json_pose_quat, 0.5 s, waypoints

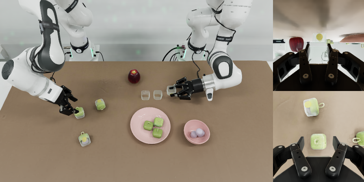R 551 -327 90, -11 46 -88, 97 24 0, 68. L 437 164 49, -1 -92 -39, 100 -1 0, 44. Camera 1042 -65 880, -59 3 -81, 3 100 2
{"right": {"position": [0.551, -0.327, 0.090], "rotation": [0.193, -0.598, -0.763, -0.152], "gripper": 0.068}, "left": {"position": [0.437, 0.164, 0.049], "rotation": [0.388, 0.593, 0.585, -0.394], "gripper": 0.044}}

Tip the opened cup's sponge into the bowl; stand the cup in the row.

{"right": {"position": [0.550, -0.325, 0.091], "rotation": [0.192, -0.598, -0.764, -0.150]}, "left": {"position": [0.437, 0.166, 0.052], "rotation": [0.390, 0.591, 0.589, -0.390], "gripper": 0.020}}
